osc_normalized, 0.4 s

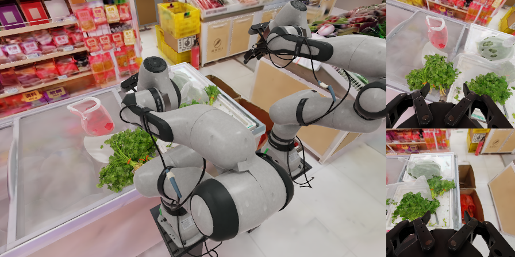R 354 -359 405, 50 1 -87, -1 -100 -2, 89. L 347 262 337, 50 5 -86, 28 -95 10, 89. Camera -370 440 941, 60 -36 -71, -52 -85 0

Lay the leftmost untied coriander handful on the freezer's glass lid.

[0.000, 0.000, 0.000, 0.000, 0.000, 0.000, -1.00, -0.064, -0.557, -0.353, -0.176, -0.054, 0.385, -0.13]
